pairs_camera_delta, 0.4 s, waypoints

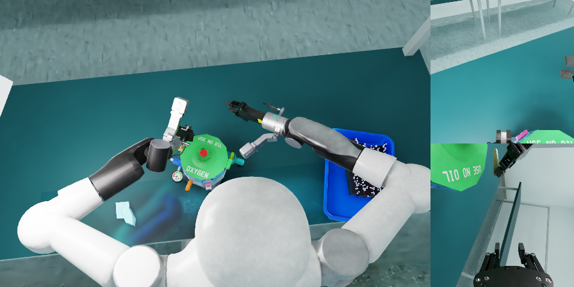R 58 -127 1136, -81 -36 46, -29 -43 -85, 34. L -101 -53 1171, 26 -36 90, 93 33 -14, 9. Camera 1260, -1 -36 -93

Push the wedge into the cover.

R: position x=+0 y=+0 z=+0 rotation rx=+0.0 ry=+0.0 rz=+0.0 grip=+1 | L: position x=-4 y=+12 z=+1 rotation rx=+0.1 ry=+0.1 rz=+0.0 grip=-9
